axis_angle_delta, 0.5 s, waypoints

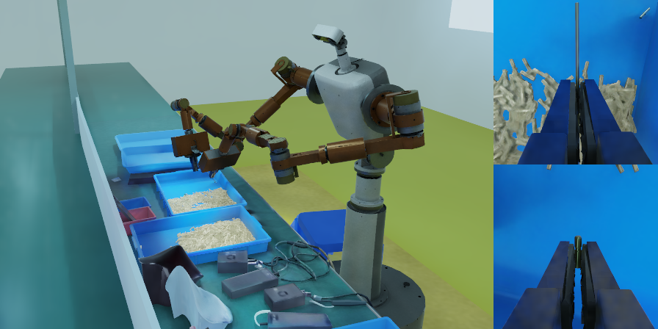R 480 -376 86, -7 28 -96, 97 23 0, 2. L 437 -264 91, 14 -55 -82, -97 -25 0, 0. Camera 976 1612 848, -33 -88 -34, -94 35 0

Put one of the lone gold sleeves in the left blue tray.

right position: -0.7 1.3 0.3; rotation: 0.57 -0.19 0.80 1.2; gripper: 0.0
left position: 1.4 -2.7 -1.0; rotation: -0.75 0.19 0.63 1.0; gripper: 0.0
